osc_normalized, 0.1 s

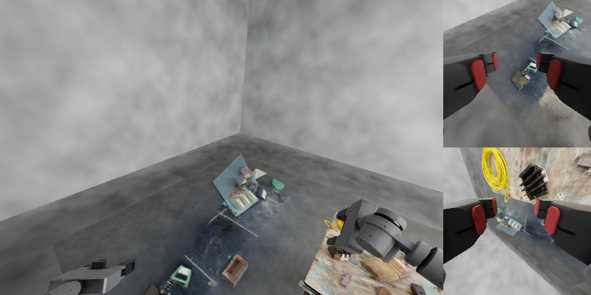R 776 -552 140, 62 -24 -75, -58 50 -64, 106. L 702 437 -8, 74 4 -67, 2 -100 -3, 106. Base. Camera 121 1 824, 92 -2 -40, 0 -100 3

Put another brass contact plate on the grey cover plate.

[-0.011, 0.029, -0.066, -0.001, 0.025, -0.001, -1.00, 0.000, 0.000, 0.000, 0.000, 0.000, 0.000, -1.00, 0.000, 0.000, 0.000]
